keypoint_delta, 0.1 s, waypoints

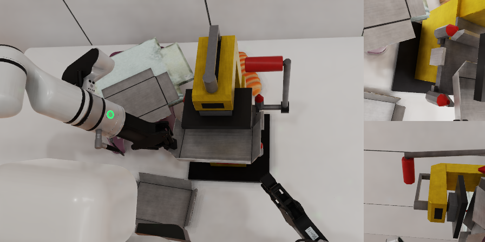R 15 619 217, -54 -8 84, 2 99 11, 35. L -157 633 316, 48 87 6, 87 -49 4, 2. Camera 859, -18 85 49, 98 21 0

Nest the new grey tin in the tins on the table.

R492521473501501500501492500 L498494480495503492503499492
